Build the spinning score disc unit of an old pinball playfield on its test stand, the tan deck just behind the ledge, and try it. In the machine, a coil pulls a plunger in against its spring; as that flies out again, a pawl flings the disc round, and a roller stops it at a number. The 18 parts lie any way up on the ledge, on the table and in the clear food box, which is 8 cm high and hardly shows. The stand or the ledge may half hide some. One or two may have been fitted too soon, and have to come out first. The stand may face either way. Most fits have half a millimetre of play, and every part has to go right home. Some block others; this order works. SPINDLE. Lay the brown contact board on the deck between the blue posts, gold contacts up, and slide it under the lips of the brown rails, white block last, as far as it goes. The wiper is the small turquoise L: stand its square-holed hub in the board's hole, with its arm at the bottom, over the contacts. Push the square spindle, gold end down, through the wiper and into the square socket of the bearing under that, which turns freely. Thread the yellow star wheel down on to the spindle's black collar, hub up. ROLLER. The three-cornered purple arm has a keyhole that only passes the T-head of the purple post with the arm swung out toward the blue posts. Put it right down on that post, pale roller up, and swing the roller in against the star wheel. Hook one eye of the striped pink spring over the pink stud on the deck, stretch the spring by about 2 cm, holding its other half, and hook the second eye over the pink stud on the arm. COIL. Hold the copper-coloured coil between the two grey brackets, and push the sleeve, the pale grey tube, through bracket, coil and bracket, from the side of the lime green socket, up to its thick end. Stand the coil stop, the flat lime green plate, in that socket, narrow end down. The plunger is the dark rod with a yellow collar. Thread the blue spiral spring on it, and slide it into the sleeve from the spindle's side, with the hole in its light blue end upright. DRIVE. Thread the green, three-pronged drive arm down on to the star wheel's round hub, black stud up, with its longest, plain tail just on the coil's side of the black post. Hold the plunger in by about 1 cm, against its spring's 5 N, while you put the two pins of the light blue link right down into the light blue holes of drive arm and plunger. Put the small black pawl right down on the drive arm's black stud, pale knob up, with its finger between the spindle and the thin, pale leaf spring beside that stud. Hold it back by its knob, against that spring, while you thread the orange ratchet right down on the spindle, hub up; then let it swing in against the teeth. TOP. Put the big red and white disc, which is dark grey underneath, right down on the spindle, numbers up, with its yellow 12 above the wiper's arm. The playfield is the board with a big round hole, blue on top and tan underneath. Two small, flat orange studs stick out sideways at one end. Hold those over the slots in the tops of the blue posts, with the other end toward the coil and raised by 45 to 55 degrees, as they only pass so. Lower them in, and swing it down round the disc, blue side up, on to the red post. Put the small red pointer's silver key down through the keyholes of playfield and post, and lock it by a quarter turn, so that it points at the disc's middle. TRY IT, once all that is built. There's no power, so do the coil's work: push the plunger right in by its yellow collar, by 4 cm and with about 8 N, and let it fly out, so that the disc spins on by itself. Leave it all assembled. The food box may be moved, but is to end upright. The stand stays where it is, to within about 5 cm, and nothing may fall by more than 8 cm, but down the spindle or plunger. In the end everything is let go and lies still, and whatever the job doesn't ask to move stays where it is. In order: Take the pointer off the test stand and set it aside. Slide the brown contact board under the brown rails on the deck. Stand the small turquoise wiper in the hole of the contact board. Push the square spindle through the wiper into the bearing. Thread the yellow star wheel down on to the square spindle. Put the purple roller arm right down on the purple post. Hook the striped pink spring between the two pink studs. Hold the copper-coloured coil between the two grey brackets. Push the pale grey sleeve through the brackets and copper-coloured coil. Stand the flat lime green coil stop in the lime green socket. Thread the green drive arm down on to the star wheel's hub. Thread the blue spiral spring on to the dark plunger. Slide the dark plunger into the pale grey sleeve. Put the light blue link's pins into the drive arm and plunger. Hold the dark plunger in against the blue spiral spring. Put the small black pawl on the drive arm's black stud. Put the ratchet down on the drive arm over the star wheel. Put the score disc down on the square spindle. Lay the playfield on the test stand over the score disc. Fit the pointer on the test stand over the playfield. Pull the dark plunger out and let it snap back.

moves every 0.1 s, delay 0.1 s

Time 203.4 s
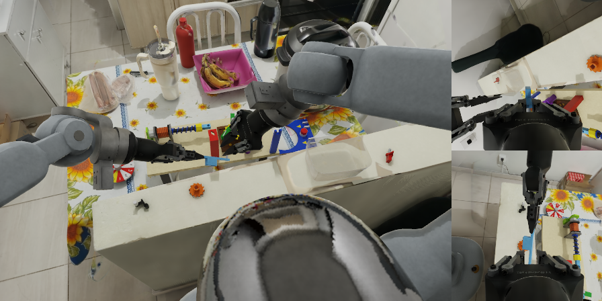C558 R500652346448585505477480595021e612560297 L489660346578558523438576520011e391576255

L500504498480486490491e512486504
L500503498480487490491e513485506
L499503498480487490491
Re495495495 L499503499479487490491
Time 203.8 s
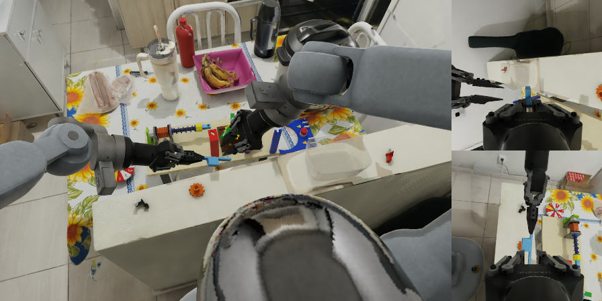C558 R500652346448585505477480595021e612560297 L489660346583551524451586485011e394572257

Re495495495 L499503498479488490491
L499504498479489490491e500502506
L499505499479489489491e495508505
L500502499479489488491
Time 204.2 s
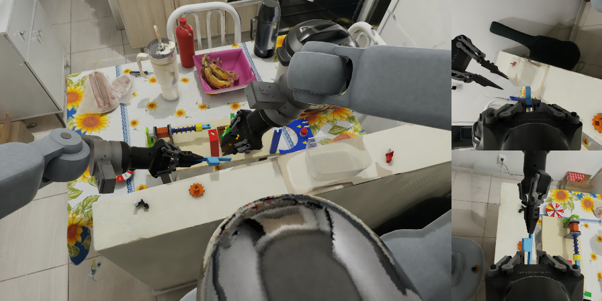C558 R500652346448585505477480595021e611559296 L489661346587544524471583453011e396572259

L500503499478489489491
L500503499478490489491e485519501
L500502499478491488491e486518502
L500501500478491488491
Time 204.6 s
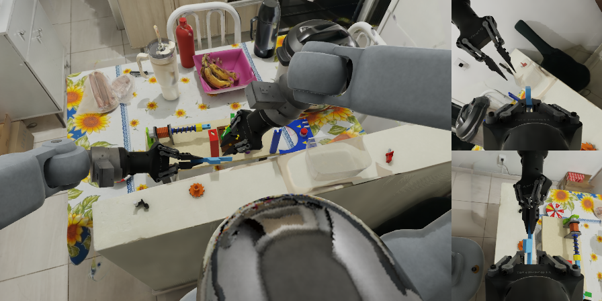C558 R500652346448585505477480595021e611559296 L489662346589537525491570429011e392576260

L500502499478492488491
L500503498478492489491e486521501
L500504499477493489491e479530496
L501500499481494489491
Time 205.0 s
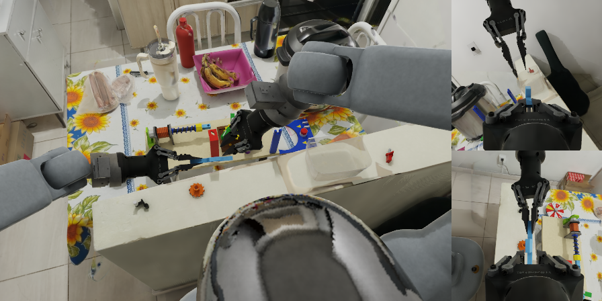C558 R500652346448585505477480595021e611559296 L489662345592528526514539409011e388582261

L500501500484495491491
L500500500489497494491e485524494
L499502500493498496491e483528491
L500498501497499497491
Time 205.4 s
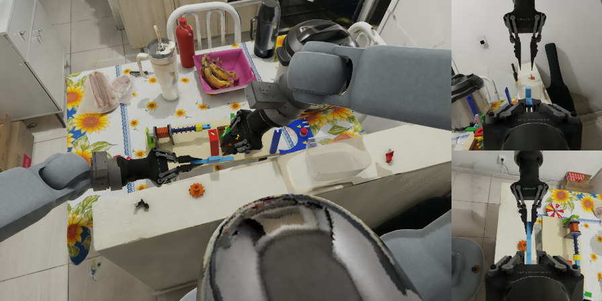C558 R500652346448585505477480595021e611559296 L489663345593524527522522405011e384590260

hold
hold
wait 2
R492512501499500500500
R485524502498500500500
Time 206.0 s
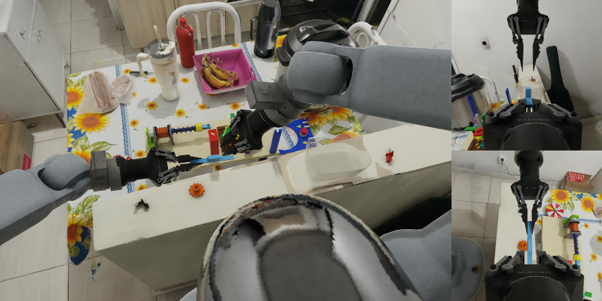C558 R500653346448585505477480595021e610559297 L489662345594523527522521405011e382592259

R487524500
R491517500
R492512500
R493512499
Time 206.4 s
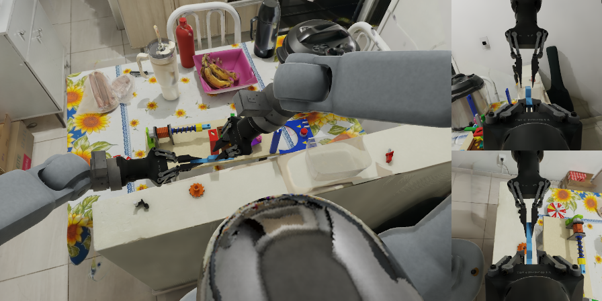C558 R495660347448585504477481596021e605558302 L489662345594523526522521405011e382593259

R495509499
R497506498
R499503498500500500479
R499502498500500500479
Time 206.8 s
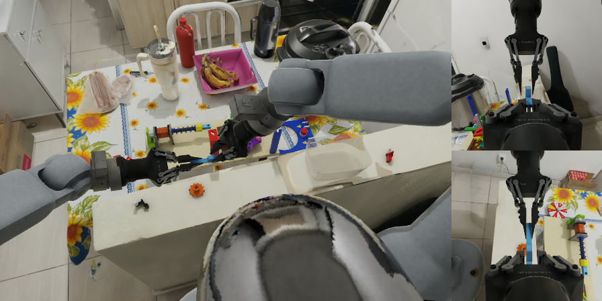C558 R493663347448585504477482596014e603558305 L489662345594523527522521405011e382593259

R499501499500500500487
R500501500500500500490
R500501499500500500490e503503503
R500501499500500500490
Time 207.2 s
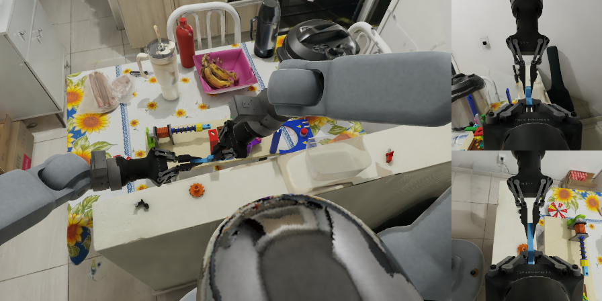C558 R493663347448585504477482596011e603559305 L489662346594523527522521405011e382593259

hold
hold
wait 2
L501500499500500500514
L500499499500500500513
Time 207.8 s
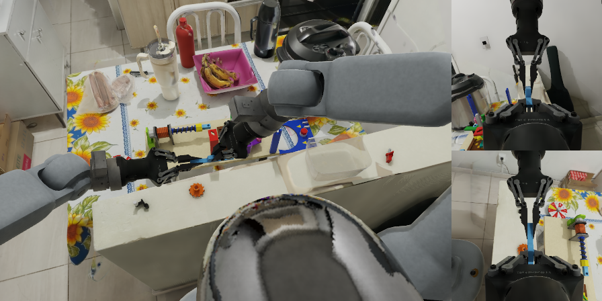C558 R493663347448585504477482596011e604559305 L489663345594523526522521405011e382592259

L500499500500500500511
L499500502
L499500502
hold
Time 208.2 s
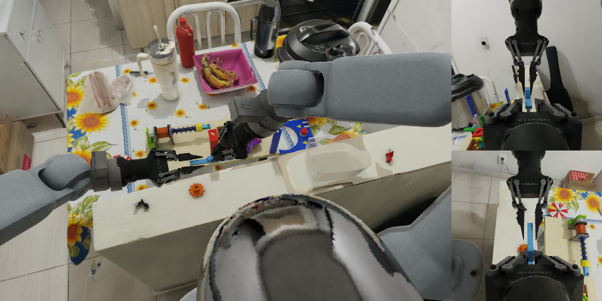C558 R493663347448585504477482596011e604559305 L489662345594523526522521405022e382593258

hold
L495499499
L490498498
L481496496e487519476
L476494495e484525470
L471491495
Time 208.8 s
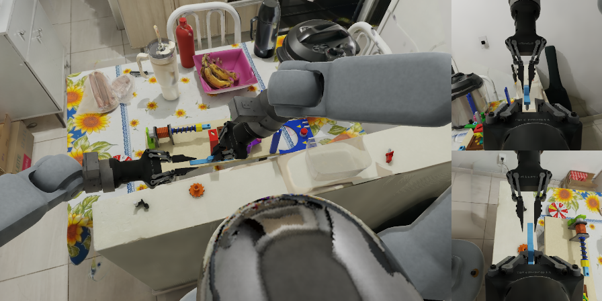C558 R493663347448585504477482596011e604559306 L484662343594524526521520404022e380596253

L469490494
R501500513499501499490 L479497500506497503523
R503501525498501497490 L493501506511495507523
R504503541498502495490 L502503507515496510516
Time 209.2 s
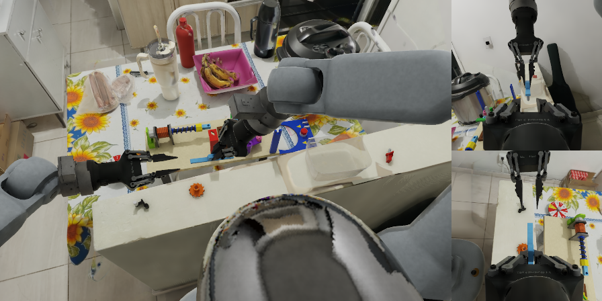C558 R494663351449586503477484596011e601560308 L474660343591526532524529407041e376604241

R504504550497502495490 L504504508519498513500e496515484
R505507555497502494490e476510532 L504504509520499515500e496514488
R504509555497502494490e476513533 L505502511520499515500
R503512552497503495490 L505503511519500515500
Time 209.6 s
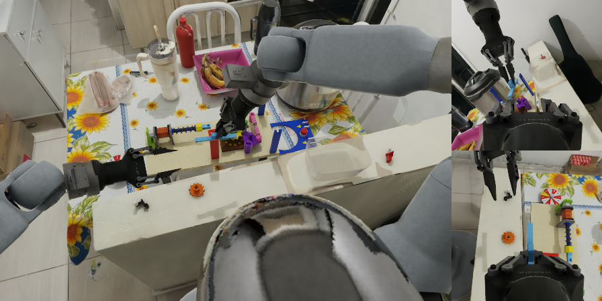C558 R496666368456590500478489597011e593562317 L474662348584535541518554418044e375607237

R503514552497503495490 L504505510518501516500
R504520550497502494490 L504506511518502518500
R503524549498502494490 L505506512518503518500
R503531543498502494490e476531534 L505507512516504519500
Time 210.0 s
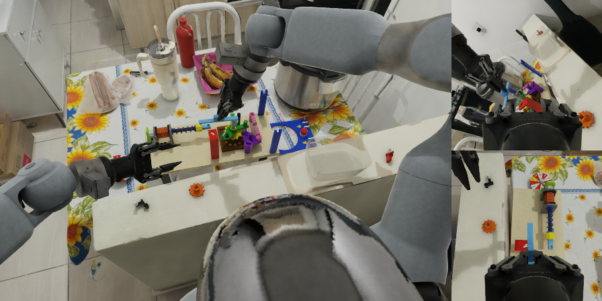C558 R497672387464593497480495598011e582568329 L474665354574543551500577436044e376604238

R503536539498502494490e479536534 L504509512515504520500
R499535527497502496490 L504508513515505520500e507483517
R498532518498501496490 L504509512513506520500e508483519
R499523510499501497490 L504509513512507520500
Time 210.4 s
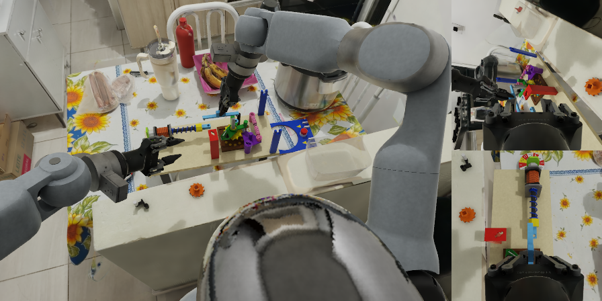C558 R498686400471596495483499598011e573580339 L475668360563552557472584454044e379595245

R500517505499500498490e499517510 L504508514512508521500
R499508502e504512507 L503509514511509521500
R497502499 L502509515511510521500
R498499500 L501509517509511521500
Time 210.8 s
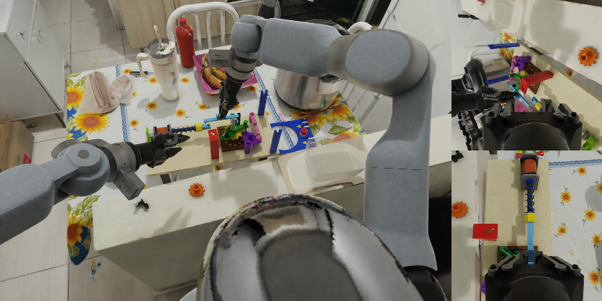C558 R498692402474596495483501598011e572585343 L476671366553561559442577473044e385585255

L501509517508511521500
L500508518507512521500e521482525
L500509517506513520500e521486525
Re505505502 L500508518505515519500
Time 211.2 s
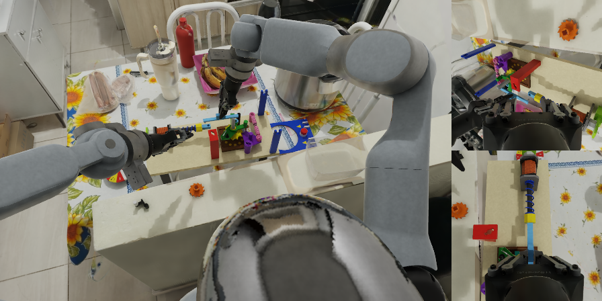C558 R498691402474596495483501598011e572585343 L476675373542570557416554496044e395576267

Re506506503 L500509518505516520500
L500508519504517519500
L501508517503517518500
L499507519502518517500
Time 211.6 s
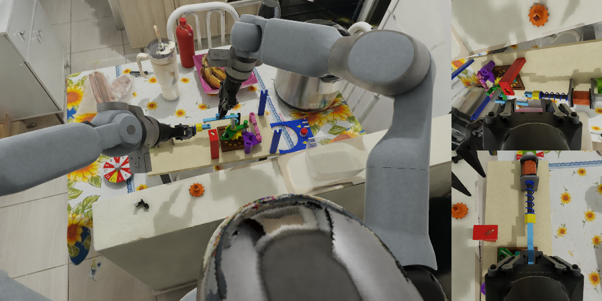C558 R498691402473596494483501598011e573586343 L476679380535578551406528520044e405570277

L500507518501519516500
L499506519501519515500
L500506519500520514500
L500506518499521513500
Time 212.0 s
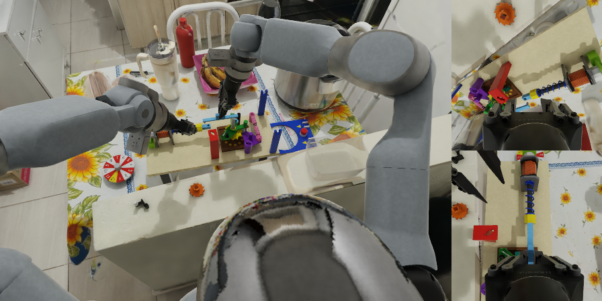C558 R498691402474596495483501598011e573586343 L477682385530586541413508548044e414569286

L499506519499521512500
L499506519499521511500
L500506518498522511500e529503523
L500505518498523509500e530505523
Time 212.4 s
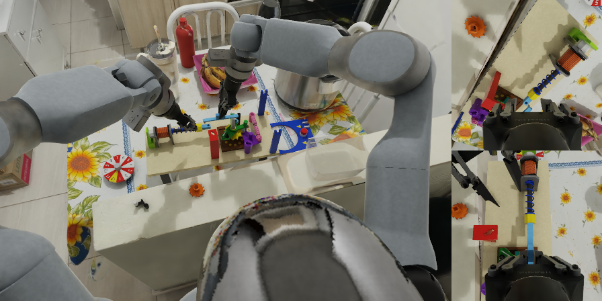C558 R498691402474596495483501598011e573587344 L478685391527592528433497575044e423571296

L499504519498523508500
Re504504502 L496505518497522507500
Re504504502 L499505518497523506500
L498504516497519504500e509524523
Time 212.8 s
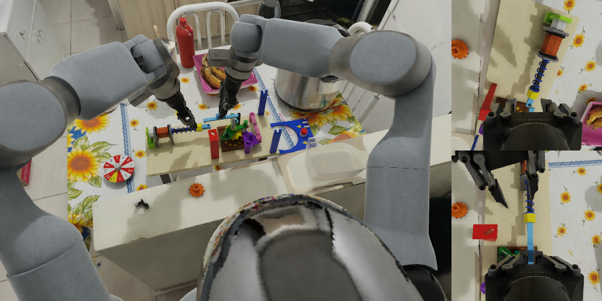C558 R498691402474596495483501598011e574587344 L478688396525596514464496593044e432575305

L498503514497516502500e503526520
L501500510498511500500
L499499508499507500500
L500499504499503500500e498509505
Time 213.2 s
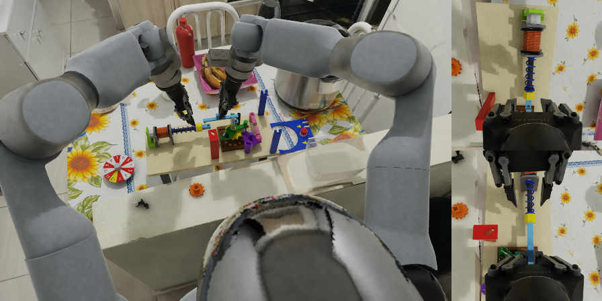C558 R498691402473596494483501599011e574587344 L478689399525597506480499598044e435582311

L498501502e495507503
hold
hold
hold
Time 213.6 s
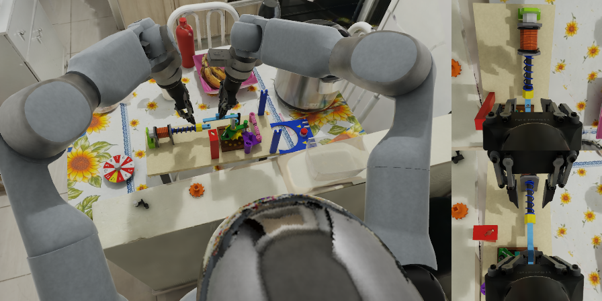C558 R498691402474596495483501598011e574587344 L478689399525597505482499598044e435584312

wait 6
L504515501501500502500
L508530501502500504500
L511532497500501503500
L508524497e496517508
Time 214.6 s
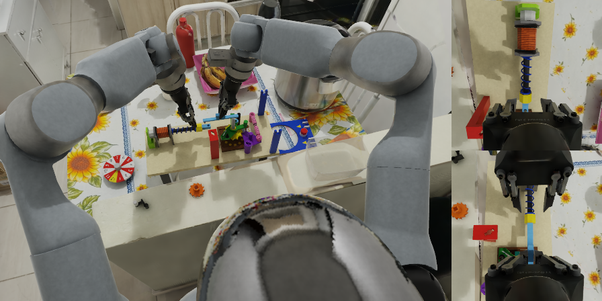C558 R498691402474596495483501598011e574588344 L480697399522597506482498598044e435587314

L504516501e490517506
L505513502
L504508502501500500488
L501504502501500501488
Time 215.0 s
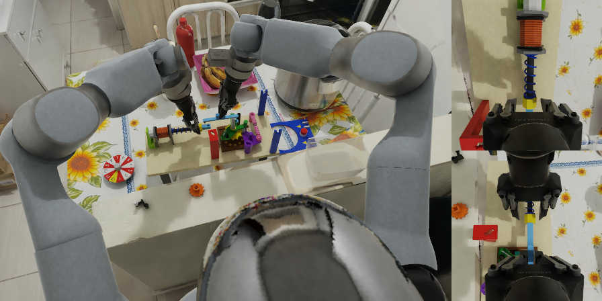C558 R498691402474596495483501598011e574588344 L481703400522597506482498598043e434592316

L502501500500500501460e494506501
L502500500500501500465e494506501
L502499500500500499476
L502500500500500499476
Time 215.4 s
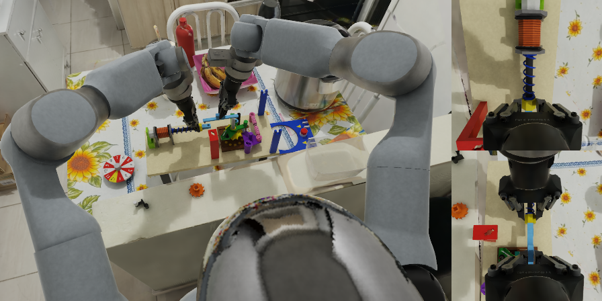C558 R498691402474596495483501598011e574588344 L481703400521598507482497598025e432593316

L501500500500500500476
L498500499500500499490
L495499499
L492499499499500499490
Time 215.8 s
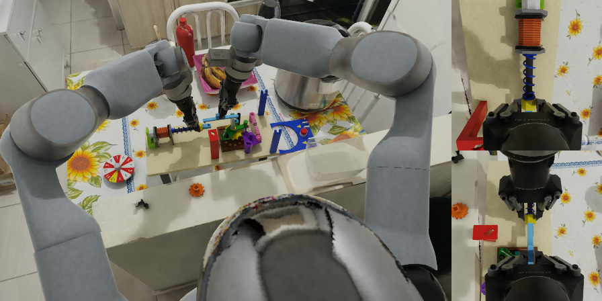C558 R498691402474596495483501598011e574588344 L481703400522597507482497598025e431594316

L491499499498500499490e488508499
L488499500e485510499
L486499501499497499490
L490500501
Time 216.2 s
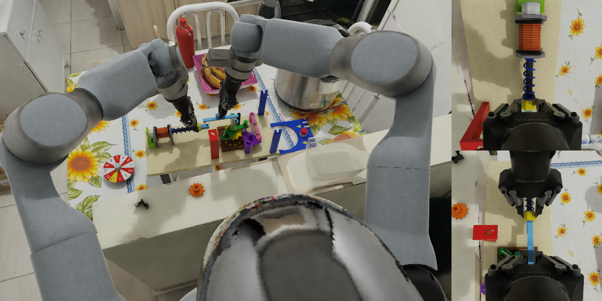C558 R498691402474596495483501598011e574588344 L480702399524597505483499598025e428596316

L491501501
L493501501
L493501501
L493501501
L493501501
L493501501
L493501501
L491501501
L489501501
L490501501
L490501501
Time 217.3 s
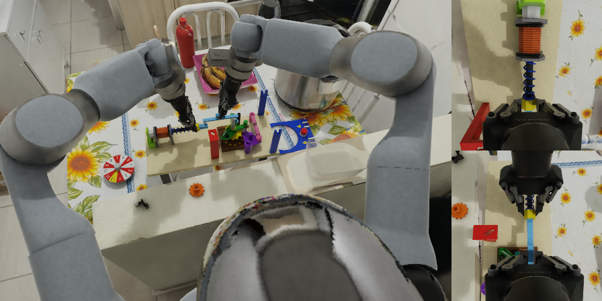C558 R498691402474596495483501598011e574588344 L479702399525597505482499598025e427596316

L491501501
L491501501
L491501501
L491501501
L491501501
L491501501
R500502500 L491501501
R500504500501500500490 L491501501
R500505500 L491501501
R500505499501500501490 L491501501
R500505500 L491501501
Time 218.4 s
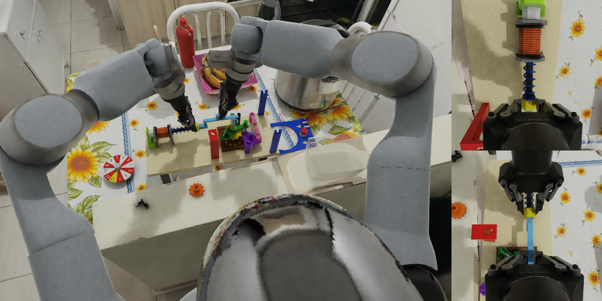C558 R498693403473596496483499599011e575588344 L479702399525597505482499598025e427596315

R500506499 L491501501
R499506499 L492501501
R499506498 L492501501
R499506499 L491501501
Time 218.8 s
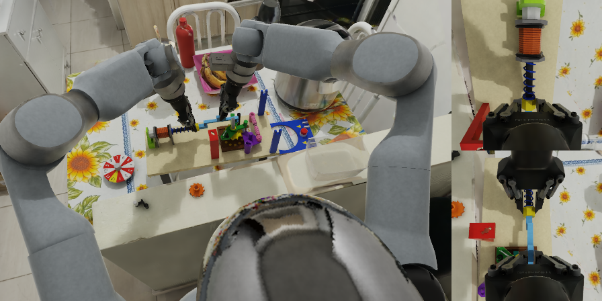C558 R498695402473596496483499599011e575589345 L479702399525597505482499598025e427596315

R499507499 L491501501
R501508500 L492501501
R502508499 L492501501
R501504500 L491501501
